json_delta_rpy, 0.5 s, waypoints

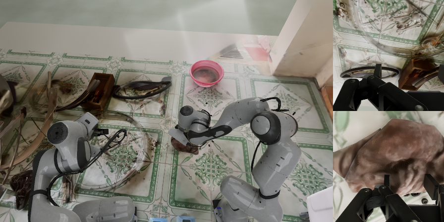R 457 -102 41, 3 -1 -100, 69 72 2, 58. L 351 363 392, 47 -2 -88, 1 100 -1, 88. Camera -125 32 1241, 56 -2 -83, -8 -100 -2

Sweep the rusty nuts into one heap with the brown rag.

{"right": {"position": {"x": 71.8, "y": -51.7, "z": -16.8}, "rotation": {"roll": 0.7, "pitch": 2.4, "yaw": 1.0}, "grip": 0.65}}
